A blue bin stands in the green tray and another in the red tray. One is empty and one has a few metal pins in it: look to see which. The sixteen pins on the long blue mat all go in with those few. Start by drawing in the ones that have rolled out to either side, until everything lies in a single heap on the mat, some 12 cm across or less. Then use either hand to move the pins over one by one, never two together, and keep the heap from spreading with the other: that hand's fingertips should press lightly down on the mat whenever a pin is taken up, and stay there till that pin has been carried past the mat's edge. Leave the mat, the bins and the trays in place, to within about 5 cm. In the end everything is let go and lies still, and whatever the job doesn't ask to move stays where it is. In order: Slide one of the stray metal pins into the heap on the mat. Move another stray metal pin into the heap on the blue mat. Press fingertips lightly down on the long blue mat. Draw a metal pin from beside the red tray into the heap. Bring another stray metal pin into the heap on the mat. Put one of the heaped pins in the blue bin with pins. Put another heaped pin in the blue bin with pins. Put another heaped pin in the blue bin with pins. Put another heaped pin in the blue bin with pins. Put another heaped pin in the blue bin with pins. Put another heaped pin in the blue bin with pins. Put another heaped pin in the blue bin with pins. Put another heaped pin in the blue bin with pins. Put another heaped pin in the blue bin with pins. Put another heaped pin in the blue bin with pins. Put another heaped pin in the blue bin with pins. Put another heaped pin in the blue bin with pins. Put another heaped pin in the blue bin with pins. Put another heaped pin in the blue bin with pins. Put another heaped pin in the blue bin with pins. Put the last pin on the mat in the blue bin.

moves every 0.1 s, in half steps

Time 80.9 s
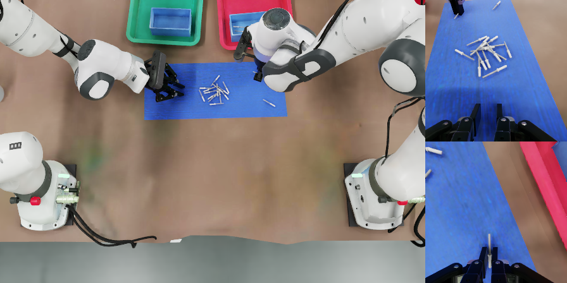C577 R542812380500600501537499593007e602661328 L474812365569572492488500401024e358688361

R498498499498500499490 L501504503
L501504503
L501504503
L501504503
L501504503
L501504503
R502498496 L501504503
R502498496 L501504503
R504486493 L501504503
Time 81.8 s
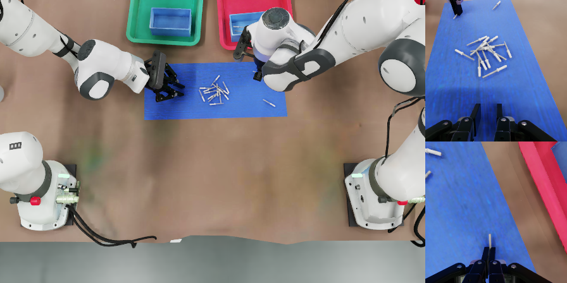C577 R542812380500600501537499593004e602661328 L474812365569572492488500401024e358688361

R508474490 L501504503
R498474492500488500496 L501504503
R490474492499474502496 L501504503
R473478494499462502496 L501504503
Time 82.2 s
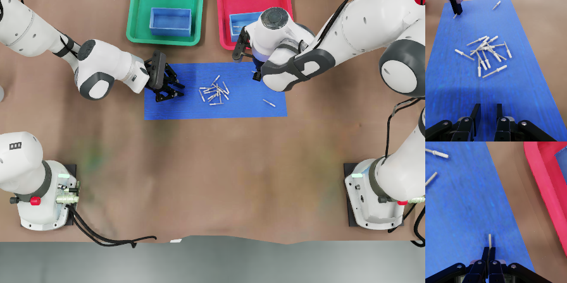C577 R540811380500600501532499595004e602661327 L474812365569572492488500401024e358688361

R462482499498456499496 L501504503
R442486507498454499496 L501504503
R423492512498454499496 L501504503
R437498511498466499496 L501504503
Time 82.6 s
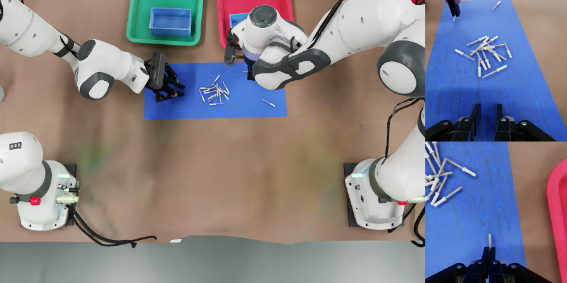C577 R532808380500600501512499599004e600662328 L474812365569572492488500401024e358688361

R430504511498466499496 L501504503
R424506513498462499496 L501504503
R439506512498468499496 L501504503
R429504513497466501496 L501504503
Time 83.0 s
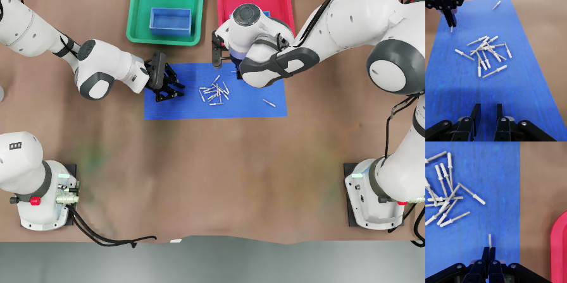C577 R522809381500600501498499600004e596666331 L474812365569572492488500401024e358688361

R422504514497462501496 L501504503
R436502513497468501496 L501504503
R426502514500466500496 L501504503
R423504512500464500496 L501504503
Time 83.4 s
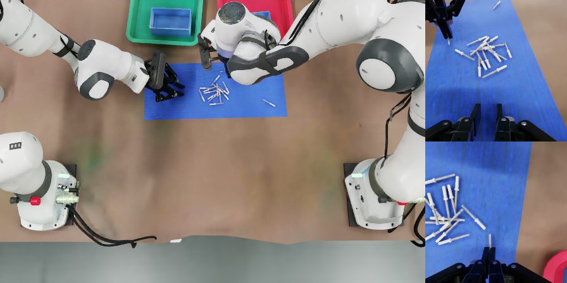C577 R512809382500600501483499599004e593671333 L474812365569572492488500401024e358688361

R432502511500468500496 L501504503
R436502501498468499496 L501504503
R443502496498470499496 L501504503
R449502493497470501496 L501504503
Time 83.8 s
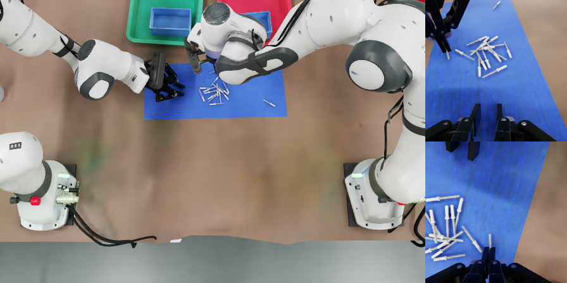C577 R503809382500600501470499595004e589675335 L474812365569572492488500401024e358688361

R460500494497476501496 L501504503
R471502491499478502496 L501504503
R482502488500480500496 L501504503
R486502483500480500496 L501504503
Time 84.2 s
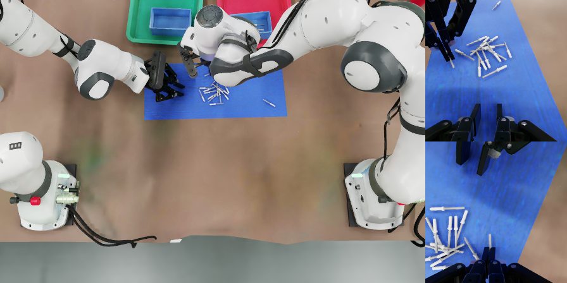C577 R499810380500600501462499592004e587677336 L474812365569572492488500401024e358688361

R487500482500482500496 L501504503
R489500483500484500496 L501504503
R492504489499488502496 L501504503
R495508493499490502496 L501504503
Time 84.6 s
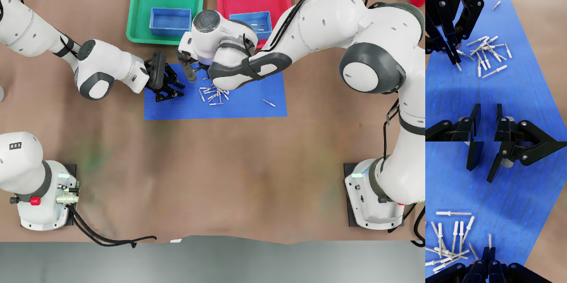C577 R498811378500600501457500590004e586677335 L474812365569572492488500401024e358688361

R497508496499492502496 L501504503
R496504498499492502496 L501504503
R496500500499494502496 L501504503
R495498502499494502496 L501504503
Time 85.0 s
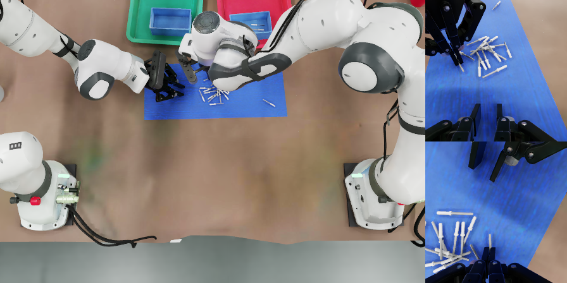C577 R498812378501600500457500590004e586678336 L474812365569572492488500401024e358688361

R495496502499494502496 L501504503
R495496502499494502496 L501504503
R495496502499494502496 L501504503
R495496502499494502496 L501504503
R495496502499494502496 L501504503
R496496500 L501504503
L501504503
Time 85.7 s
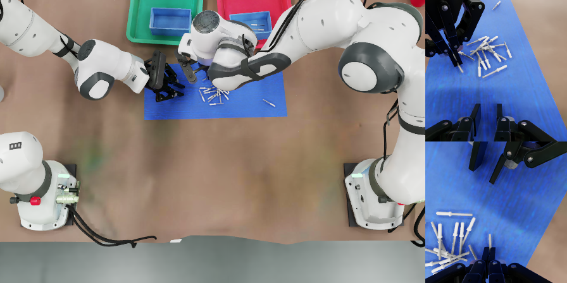C577 R498812378500600500455500589004e586678336 L474812365569572492488500401024e358688361

L501504503
L501504503
L501504503
R503500499500500500514 L501504503
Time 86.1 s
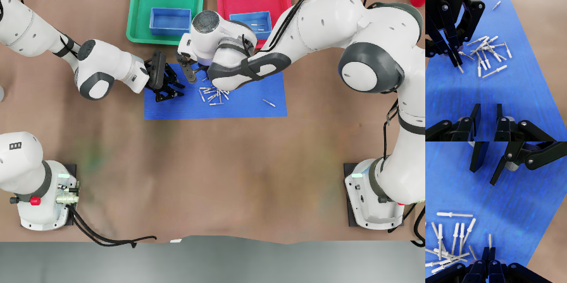C577 R497811378500600500454500589004e586678336 L474812365569572492488500401024e358688361

R503500499500500500506 L501504503
R503500499500500500505 L501504503
R503500499500500500495 L501504503
L501504503
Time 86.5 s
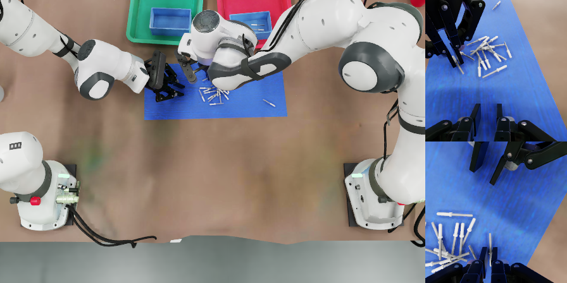C577 R497811378500600500454500589010e586678336 L474812365569572492488500401024e358688361

L501504503
L501504503
L501504503
L501504503
L501504503
L501504503
R505486496 L501504503
R511472492 L501504503
R514456492500504500500 L501504503
R518440492501510498500 L501504503
R546440480501524498514 L501504503
